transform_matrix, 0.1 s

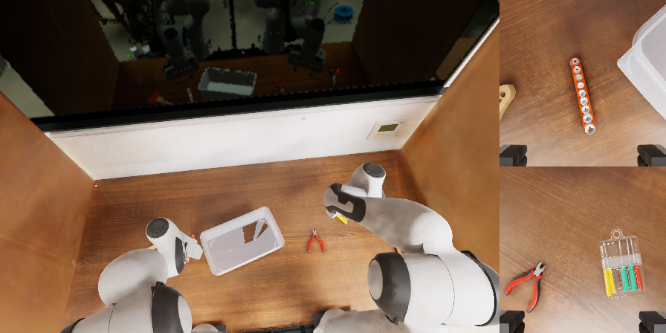R 421 -346 177, -5 7 -100, 46 -88 -9, 78. L 336 321 129, 0 0 -100, -42 -91 0, 78. Camera 65 49 1203, 50 -3 -87, -10 -99 -2
right matrix: 0.887 0.460 -0.048 0.421 0.462 -0.884 0.071 -0.346 -0.010 -0.085 -0.996 0.177; gripper: 0.078
left matrix: 0.905 -0.424 -0.001 0.336 -0.424 -0.905 0.002 0.321 -0.002 -0.002 -1.000 0.129; gripper: 0.078

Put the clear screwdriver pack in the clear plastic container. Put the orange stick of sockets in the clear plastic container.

right matrix: 0.847 0.528 -0.061 0.437 0.531 -0.843 0.084 -0.361 -0.007 -0.104 -0.995 0.149
left matrix: 0.882 -0.471 -0.003 0.339 -0.471 -0.882 0.001 0.328 -0.002 0.001 -1.000 0.099
